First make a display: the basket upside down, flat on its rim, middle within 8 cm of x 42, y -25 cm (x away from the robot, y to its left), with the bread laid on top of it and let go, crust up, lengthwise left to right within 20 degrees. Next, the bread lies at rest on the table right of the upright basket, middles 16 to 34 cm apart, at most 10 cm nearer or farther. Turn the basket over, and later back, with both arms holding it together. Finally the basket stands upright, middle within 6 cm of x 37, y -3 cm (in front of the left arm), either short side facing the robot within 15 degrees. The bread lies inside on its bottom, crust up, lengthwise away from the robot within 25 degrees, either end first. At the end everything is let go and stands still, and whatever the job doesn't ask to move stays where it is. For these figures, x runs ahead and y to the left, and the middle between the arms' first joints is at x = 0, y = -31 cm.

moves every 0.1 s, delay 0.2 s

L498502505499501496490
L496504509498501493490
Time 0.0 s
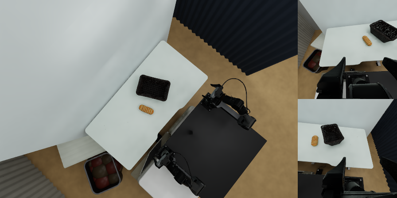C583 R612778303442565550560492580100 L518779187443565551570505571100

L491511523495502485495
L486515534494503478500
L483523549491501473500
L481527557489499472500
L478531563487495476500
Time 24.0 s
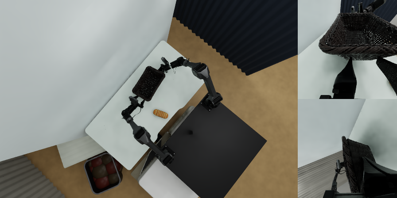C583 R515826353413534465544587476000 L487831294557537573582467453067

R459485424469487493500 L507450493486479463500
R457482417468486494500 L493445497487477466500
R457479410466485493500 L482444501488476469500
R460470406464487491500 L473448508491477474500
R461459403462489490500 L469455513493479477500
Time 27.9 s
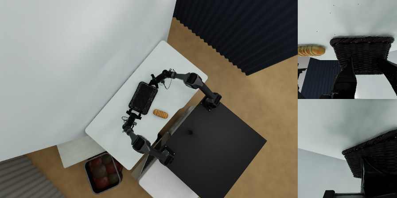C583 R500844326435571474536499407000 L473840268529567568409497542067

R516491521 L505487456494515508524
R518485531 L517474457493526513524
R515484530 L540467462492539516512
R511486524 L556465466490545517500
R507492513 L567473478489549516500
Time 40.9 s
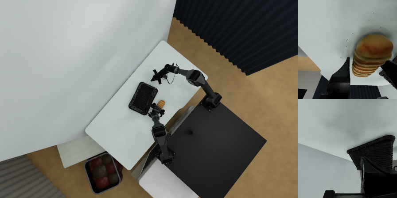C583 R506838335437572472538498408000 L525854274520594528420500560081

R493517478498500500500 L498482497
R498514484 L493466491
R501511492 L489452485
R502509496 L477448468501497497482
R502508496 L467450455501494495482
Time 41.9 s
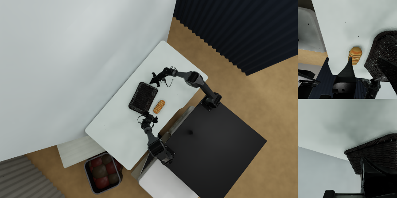C583 R503842330436571472538498408000 L503833252527591533413508550067

L426509515522497495500
L439515527523498497500
L450517533523497497500
L472513531517498498500
L487508526511498499500
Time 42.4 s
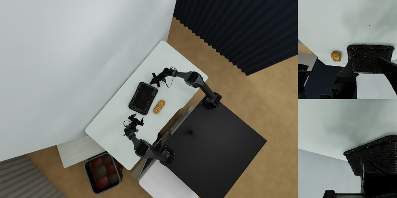C583 R503843329436572472538497408000 L477839254530578554411504545067

L496500516506499500500
L499496511504500500500
L499494507503501500500
L498494505503501501500
L498494505503501500500
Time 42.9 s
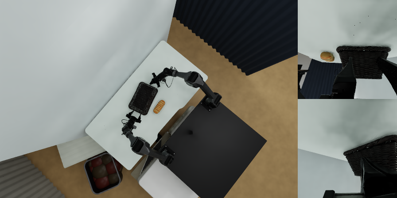C583 R503843329436572472538497408000 L472844260530572563409501542067

L499494505
L499494504
L500496502
L499498501
hold
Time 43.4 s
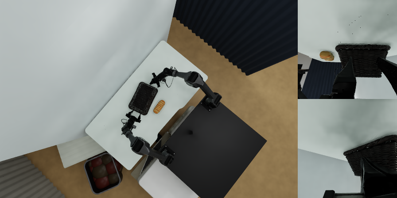C583 R503843329436572472538497408000 L472842261530571564410500543067

hold
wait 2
R497500494 L502500506
R494501488 L504500512
R491500483 L507500518
R489499477 L510501521500501500500
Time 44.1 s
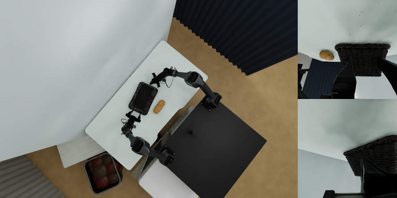C583 R503843328436572472538497407000 L472842263531570565410499544067

R491497473498498500500 L511500518500501499500
R492495471496496501500 L511499514500501498500
R493495458493492501500 L517496516502502497500
R492493445491489501500 L523493519503504496500
R491486437489487502500 L526486522506505496500
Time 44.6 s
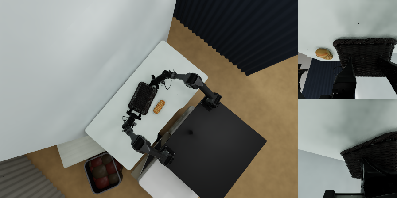C583 R501844325436572474536498407000 L473841267531570565410499544067

R490480428487485503500 L529479526509507495500
R484459432486485508500 L522462530517510501500
R478439434485485512500 L515444533524514508500
R473425437485485516500 L507429539529517518500
R471421438485486517500 L504422543532521526500
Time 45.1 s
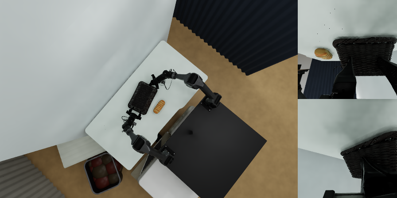C583 R500839326432569475533499406000 L471838269528566569411491545067

R471428438485486517500 L507426545532524532500
R471435439486486516500 L511432545531525534500
R474445438486485515500 L519442544528527535500
R475450438486485515500 L526449544526528536500
R477454439486483516500 L532456542524530536500
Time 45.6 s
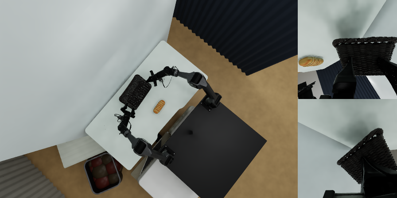C583 R493820329421556476528498404000 L457817277512553584438438548067

R477455440487482516500 L537460541523531537500
R478454441489480518500 L544464539522532538500
R478453443492479520500 L550469537521533538500
R482454447498475524500 L558476533521534536500
R484453452503473527500 L564483530520536535500
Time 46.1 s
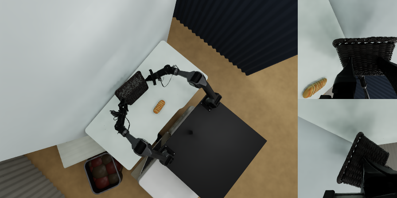C583 R491817329417547471531495405000 L449802284504537593492408538067

R492463460512469531500 L578499524517537531500
R498473466520467534500 L587512518514537527500
R505483471526467534500 L594527514509536522500
R508488475529468533500 L596537511505534518500
R511488477530471530500 L593542511505534518500
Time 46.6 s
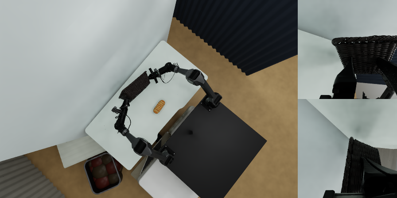C583 R494822334415535460550525417000 L459798287519524595545411513067

R513488479530473527500 L589544511507534520500
R515483477528476523500 L579545517511534525500
R518482474525477520500 L570544522514534529500
R517484468522478517500 L556537528517533533500
R515484464521477517500 L546530533518532536500
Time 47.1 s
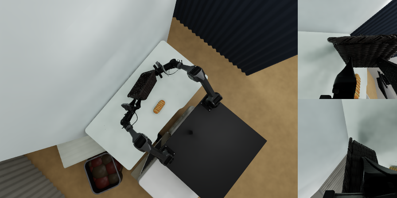C583 R505829347415536463551568448000 L480816290542526587571431486067

R511491460522475519500 L536525536518531537500
R509500458524473520500 L531524537518530537500
R505509455527470522500 L529526535516528532500
R501518453530468522500 L530528533513526527500
R496519452530467519500 L533525527509522518500
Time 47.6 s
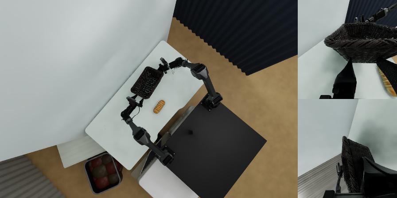C583 R516833354414538466544589487000 L481831299554537576584480450067

R491515453529467518500 L536522523506519512500
R487507453524469515500 L540515518504515505500
R486502454519471514500 L542511516502513501500
R486501455514474511500 L545507515501511499500
R487503454511476509500 L545505515501511498500
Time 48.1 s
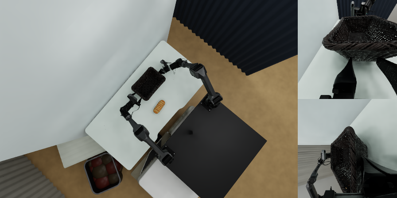C583 R518843353417541462530590531000 L477843302554545571579501439067

R488503454506480506500 L544499516501510497500
R489503454501483503500 L545494516502510496500
R489503454498485502500 L545490516502510496500
R489503454497486502500 L546490516502510496500
R489503454497486502500 L546490516502510496500
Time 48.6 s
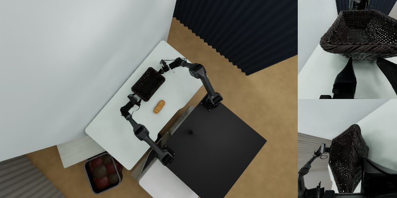C583 R517843353419542459520586548000 L477847302554547570578502438067

R489503454497486501500 L546490516502510496500
R490504454497486501500 L545490516502510496500
R490504454497486501500 L545490516502510496500
R492504464498489501500 L538493513501508497500
R494505474499492500500 L531495510501507498500
R501505489500495500500 L519497503500505499500
R508505503501498499500 L507500497499503500500
R517498513500499499500 L499496487498503500500
R526490523499500499500 L490491477498503500500
R533469533491510499500 L478491469488498506486
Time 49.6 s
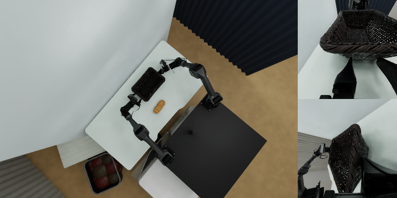C583 R519843353420543459520585549000 L478847301555547569577502437067

R536449539485518500500 L468493465478493513486
R533438530486518499540 L474485469473492518493
R528436520488514499540 L484475474472493520500
R523442495497501492540 L506460486474498520500
R521447476504490486540 L524448495475501520500
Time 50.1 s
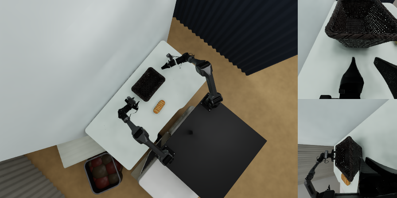C583 R531830366415541468531589533021 L470842290546567558579498439054

R520458458508482480540 L544452509478500521500
R521467449509481476529 L556459517480498522500
R516479455507485480513 L563475525485497522500
R513488467505490484500 L564485529489496522500
R508495483503495491500 L563495532494496523500
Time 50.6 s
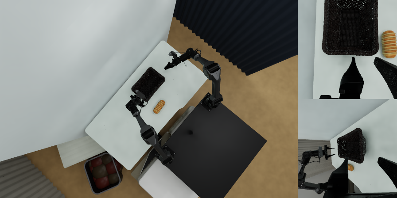C583 R539809353433563461545576546090 L488822293521594528578501437054

R506499494501498495500 L561499534498496524500
R503500499 L552504536503498522500
R502499500 L544510534506499520500
R502499500 L525514525506499514500
R501499500 L510514519505498509500
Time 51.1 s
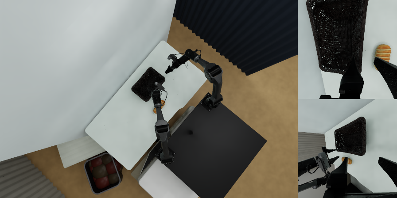C583 R541808349439568460549572549090 L515823305492597522574520436054

L500507513505498505500
L496501509504498503500
R500498500 L497498507504499502500
L498498506503500501500
L499498506503500501500
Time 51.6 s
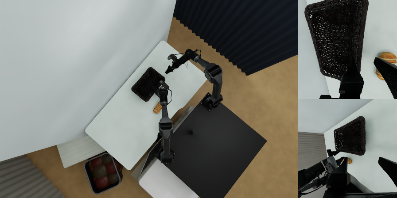C583 R542808349440569460549572550090 L517827308485596523573527437054

L499498506503500501500
L499498505
L500499503
hold
hold
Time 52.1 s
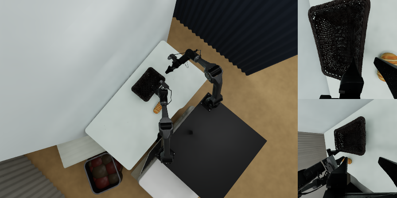C583 R542808349440569460549572550090 L517827309484595526573529438054

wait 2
L499506502
L498512504
L496525508
L493536511
L492533510
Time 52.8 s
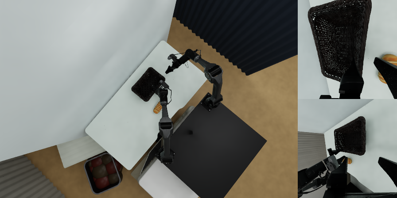C583 R542808349440569460549572550090 L517830311484595526573529438054

L491526507
L492513505500499500460
L494504504501499500460
L495500502501500500462
L496500500500500500481
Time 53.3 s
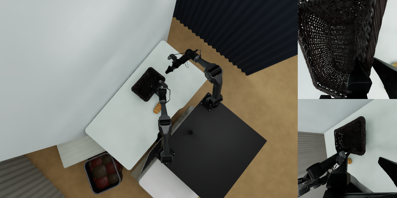C583 R542808349440569460549572550090 L516841314484595526573529438020

L496494499500499500487
L496488499500499500487
L491474491500492500487
L485459483499484499490
L474453467501470499490
L463452455502460500490
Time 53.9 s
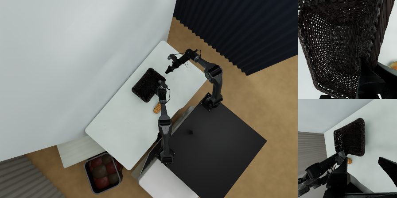C583 R541808349440569460549572550090 L515838310484596522577526442014

L457463442502454501490
L456474436502453501490
L457485431502453501490
L459491431502454501490
L463499433503455502490
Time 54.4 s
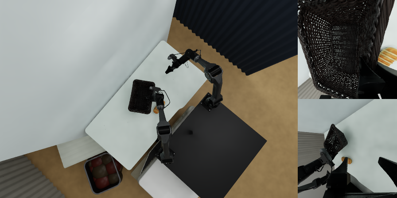C583 R541808349440569460549572550090 L502826286473596508596527496014

L464505433503455502490
L467515435502455502490
L469522437502455501490
L477528452502465502490
L484531467501475502490
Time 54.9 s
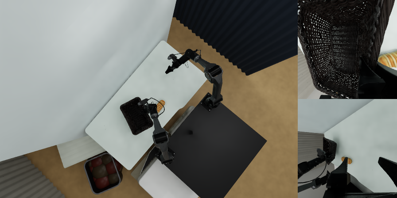C583 R541808349440569460549572550090 L489831258473596490578528555014

L491525484501487502490
L496520492500494501490
L497510495
L497503496
L498502495
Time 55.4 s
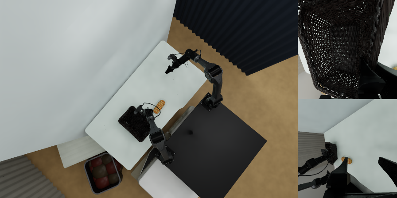C583 R541808349440569460549572550090 L486840251474596487564528572014

L498502495
L498502495
L498502495
L498502496
L498502496
L499502497
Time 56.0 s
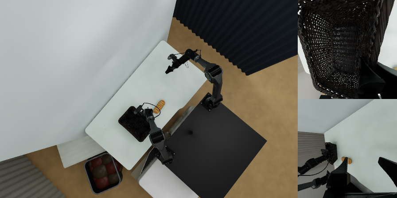C583 R541808349440569460549572550090 L486840251473595487563528572014

L500502497
L500502497
L500501498
L500501498
L500501498
L500501498
L500501498
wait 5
L501501499500500500539
L501500499500500500539
L503493501500500500529
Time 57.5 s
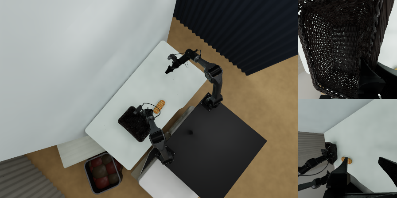C583 R541808349440569460549572550090 L485841250473595486563529572023

L503483508502501500510
L509465512503502501500
L513449517504502501500
L523435523503514501538
L530428527502526500538
